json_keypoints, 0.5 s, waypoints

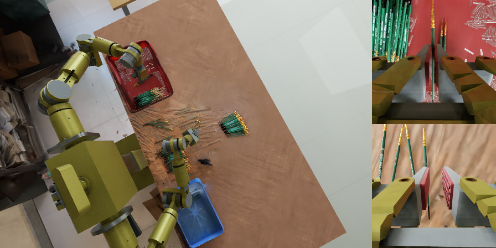R 501 -18 50, 29 6 -95, 13 -99 -2, 16. L 343 448 96, -20 -3 -98, -15 99 0, 4. Camera 426 -26 1287, 4 7 -100, 89 -46 0
{"right": {"points": [466.1, -25.4, 164.9, 498.7, -0.5, 50.7, 503.5, -36.1, 49.9]}, "left": {"points": [367.9, 451.3, 213.7, 341.5, 459.5, 96.3, 345.2, 436.3, 96.2]}}

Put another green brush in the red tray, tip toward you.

{"right": {"points": [471.4, -12.8, 159.4, 505.0, 12.4, 45.4, 511.0, -24.9, 45.2]}, "left": {"points": [363.5, 457.0, 200.0, 338.1, 462.7, 82.5, 341.5, 443.0, 82.5]}}
